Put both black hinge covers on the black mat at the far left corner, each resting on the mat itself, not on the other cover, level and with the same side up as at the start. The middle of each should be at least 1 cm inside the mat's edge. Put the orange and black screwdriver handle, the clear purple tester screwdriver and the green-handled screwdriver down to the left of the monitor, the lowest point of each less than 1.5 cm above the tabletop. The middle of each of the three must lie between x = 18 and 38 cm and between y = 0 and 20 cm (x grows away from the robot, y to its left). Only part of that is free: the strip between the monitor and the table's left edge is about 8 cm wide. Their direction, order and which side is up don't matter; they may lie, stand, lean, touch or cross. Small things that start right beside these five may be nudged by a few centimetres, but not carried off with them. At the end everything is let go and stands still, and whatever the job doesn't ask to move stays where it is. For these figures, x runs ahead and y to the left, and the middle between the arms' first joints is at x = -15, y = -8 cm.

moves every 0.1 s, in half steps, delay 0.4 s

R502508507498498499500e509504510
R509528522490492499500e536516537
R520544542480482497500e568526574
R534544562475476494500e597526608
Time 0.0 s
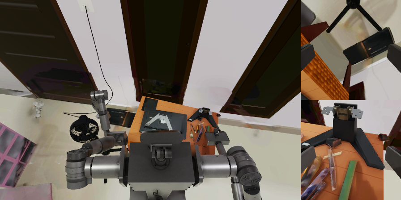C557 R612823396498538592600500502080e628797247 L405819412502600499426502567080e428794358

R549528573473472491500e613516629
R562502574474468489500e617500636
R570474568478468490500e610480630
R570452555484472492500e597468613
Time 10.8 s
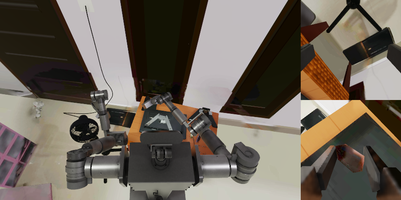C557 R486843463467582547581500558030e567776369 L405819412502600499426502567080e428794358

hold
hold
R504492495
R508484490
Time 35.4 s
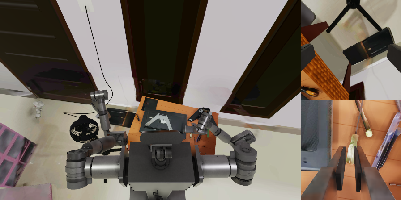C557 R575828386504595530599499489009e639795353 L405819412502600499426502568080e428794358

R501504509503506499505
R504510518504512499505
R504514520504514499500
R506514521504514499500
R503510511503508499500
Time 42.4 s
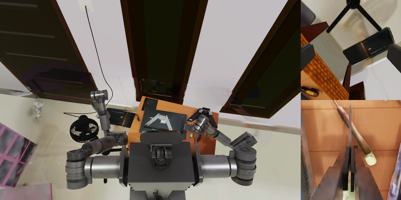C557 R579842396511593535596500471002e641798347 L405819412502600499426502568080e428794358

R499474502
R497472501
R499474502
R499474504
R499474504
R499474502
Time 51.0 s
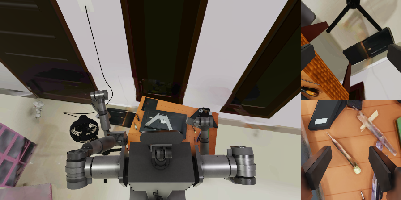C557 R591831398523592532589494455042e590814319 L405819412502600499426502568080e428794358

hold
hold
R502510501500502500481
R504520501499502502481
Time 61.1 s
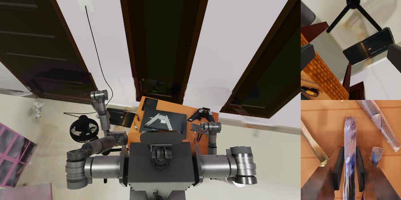C557 R592844395510595529595500470013e600816309 L405819412502600499426502568080e428794358

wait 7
R500490500
R500480500
R499474504
R499472504
R499472502
R499474502
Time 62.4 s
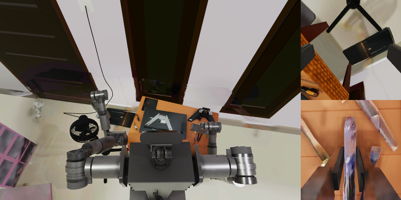C557 R592842394510595529595499470013e600816310 L405819412502600499426502568080e428794358

R501474504
R501474504
R499472502
R499472502
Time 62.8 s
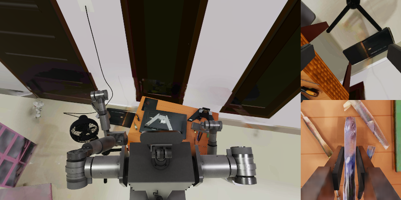C557 R592836394510595529595499470013e599816314 L405819412502600499426502568080e428794358

R499472504e509494528
R501474504e509494530
R503474503500500500500
R499474502
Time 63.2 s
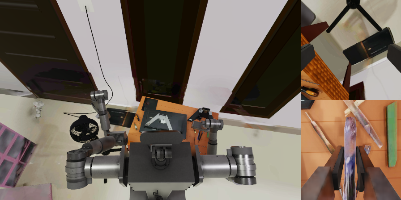C557 R592831394510595529595499470013e599815319 L405819412502600499426502568080e428794358

R499484504
R499494504
hold
hold
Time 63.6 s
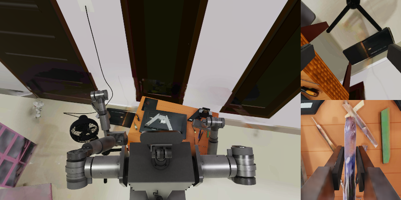C557 R592826395510595529595499470013e600814323 L405819412502600499426502568080e428794358

hold
R485500508501496503500e497498503
R444498528503484505500e487494515
R385496552505470510500e472488533
R326492566508456515500e459482547
R277486562509446518500e449474557
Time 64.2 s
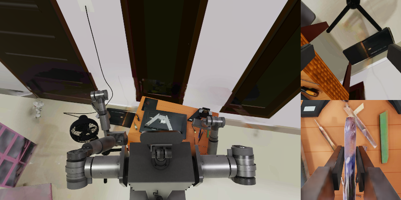C557 R591825395509595529595500470013e599813326 L405819412502600499426502568080e428794358

R242480546511440518500e442466565
R221476520509438518500e437458569
R221480489505440516500e433450573
R236490462503444511500e435444569
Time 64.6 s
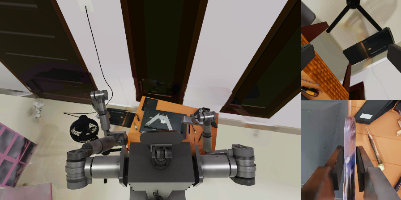C557 R558824408489594534599511500013e592809334 L405819412502600499426502568080e428794358

R268504443500450506500e438440566
R306514437499458504500e442438559
R348524443498468499500e449442550
R388530458499476496500e456446542
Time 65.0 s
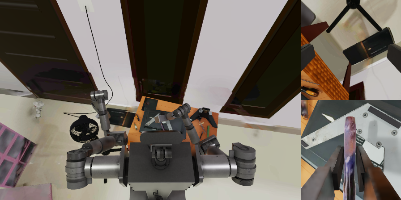C557 R500822407464589527588523542013e580801347 L405819412502600499426502568080e428794358

R420530473501484496500e464454532
R450524485501492496500e475466523
R475516494e485478514
R490504499e492490506
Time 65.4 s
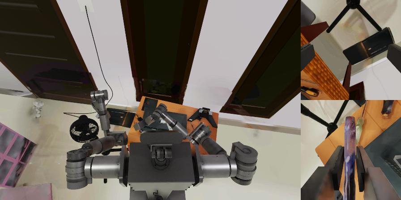C557 R466826395457589515574526562013e570790357 L405819412502600499426502568080e428794358

hold
hold
hold
hold
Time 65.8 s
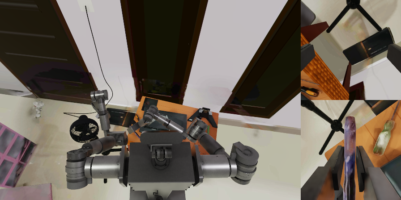C557 R459830392458590514572525564013e565784361 L405819412502600499426502568080e428794358

R499510502
R497520503
R497524503
R495524503
R495526503e490512480
R496526501e490512480
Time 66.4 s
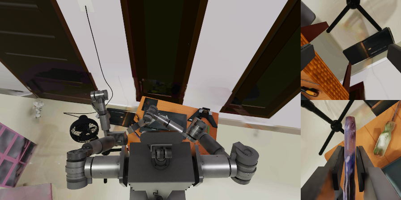C557 R459831393457589514573524564013e565785361 L405819412502600499426502568080e428794358

R495524496
R496524499
R498522499
R498518499
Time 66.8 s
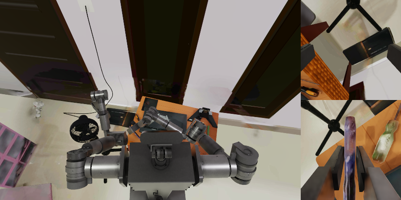C557 R458837394458590515573523565013e564786359 L405819412502600499426502568080e428794358

R498514499
R498512499
R500508500500498500514
R500502500500498500509
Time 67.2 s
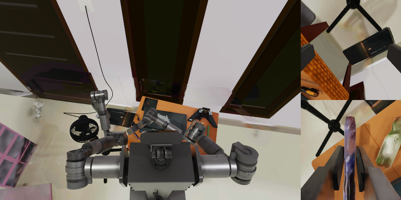C557 R457840394458589514573524564013e564787357 L405819412502600499426502568080e428794358

hold
hold
hold
hold
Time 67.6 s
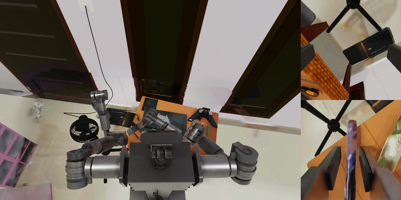C557 R457842395458589514572524565023e564787357 L405819412502600499426502568080e428794358

hold
R503492497
R508484496
R509478497
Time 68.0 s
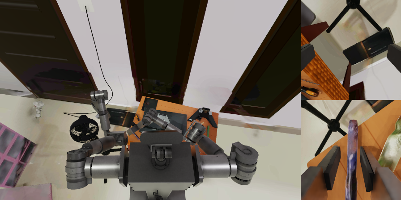C557 R457842395458589514572524565022e564787357 L405819412502600499426502568080e428794358

R511478499
R509478499e503502499
R509478497e503502499
R508476496500500500538
R507478498500500500538
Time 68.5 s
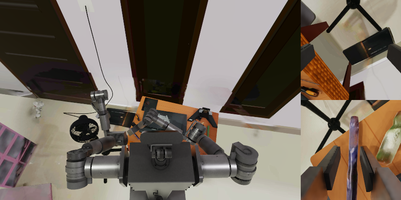C557 R459839393458590513572524565022e565788357 L405819412502600499426502568080e428794358

R506478500500500500520
R506478500
R504486501
R500494500
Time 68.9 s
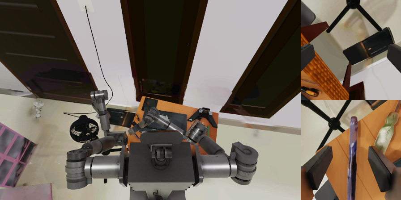C557 R461835392458590513572524565060e566788358 L405819412502600499426502568080e428794358

hold
hold
R501496503499502502500e501504496
R504484508499506508500e507516485
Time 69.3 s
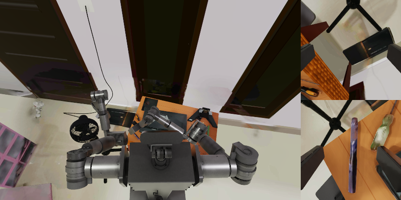C557 R462832392458590513572524565060e566787358 L405819412502600499426502568080e428794358

R511470516501512515500e514530471
R528462530502522520500e521544456
R554458552501532522500e525554443
R593460575503542522500e530560430
R640474591504552520500e538562418
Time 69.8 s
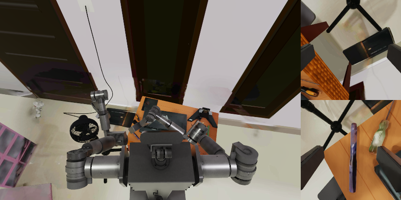C557 R462827394454587516573527562060e568791355 L405819412502600499426502568080e428794358

R693496598504562514500e543562409
R747516594502570507500e545556403
R789534570501574498500e545550399
R813548536499576489500e546542400
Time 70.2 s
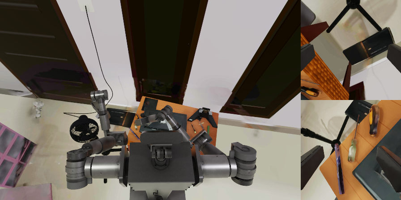C557 R480818410448578535583537541060e573801342 L405819412502600499426502568080e428794358

R813550498499572485500e545532405
R794542468498564480500e540524412
R754532448496554480500e535516427
R689520445495540484500e527510446
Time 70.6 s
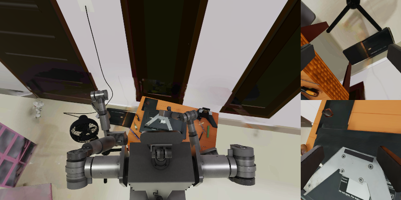C557 R538822427474577558593536494060e582811324 L405819412502600499426502568080e428794358

R612512462497524491500e515506467
R543504485499510496500e507502485
R508502494
hold
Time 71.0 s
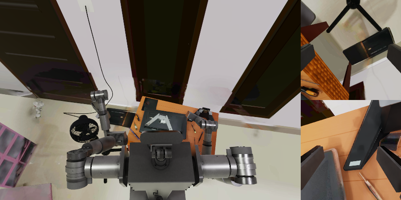C557 R590828419509579561587523457060e588815310 L405819412502600499426502568080e428794358

hold
hold
hold
R502508501499504502486
